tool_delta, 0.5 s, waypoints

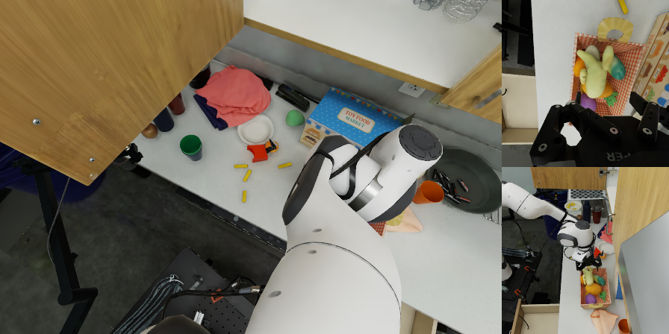R 295 668 219, 5 99 11, 34 -12 93, 86. Camera 1053, 0 92 40, 100 0 0

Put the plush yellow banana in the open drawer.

R493490569513502502499
